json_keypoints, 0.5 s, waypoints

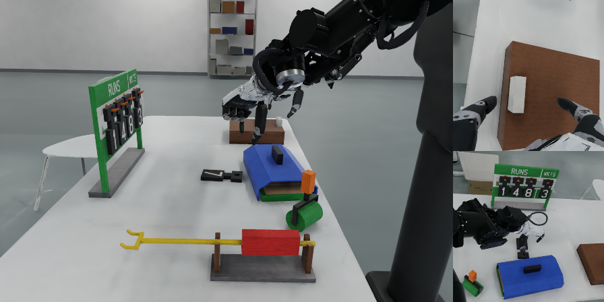R 364 -325 94, 28 47 -84, 91 16 39, 64, tips 0 88 197, 0 178 207, -11 117 143, -31 122 144, -48 130 145. L 456 23 115, -7 -19 -98, 50 -86 13, 57, tips 26 90 198, 28 173 208, 31 119 145, 49 121 142, 66 128 140. Camera 427 808 370, 10 -93 -36, -99 -11 1
{"right": {"points": [331.1, -382.4, 194.6, 326.0, -332.2, 77.8, 402.5, -318.7, 110.7], "thumb": [0.0, 87.5, 196.6], "index": [-0.4, 178.1, 206.5], "middle": [-11.0, 117.1, 143.3], "ring": [-30.5, 122.0, 144.3], "little": [-47.9, 129.6, 144.6]}, "left": {"points": [465.0, 46.5, 232.7, 475.4, -9.7, 120.3, 436.8, 56.2, 110.2], "thumb": [25.8, 90.2, 198.1], "index": [27.6, 173.4, 208.2], "middle": [31.2, 118.9, 145.5], "ring": [49.5, 121.0, 142.0], "little": [66.2, 128.2, 139.7]}}

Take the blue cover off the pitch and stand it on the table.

{"right": {"points": [330.6, -382.6, 194.4, 327.0, -332.1, 78.2, 401.0, -319.1, 110.2], "thumb": [0.0, 86.9, 196.6], "index": [-0.4, 178.7, 206.5]}, "left": {"points": [444.5, 76.0, 228.0, 463.3, -0.6, 127.2, 386.9, 43.3, 118.5], "thumb": [25.7, 88.4, 198.0], "index": [27.5, 175.1, 208.2]}}
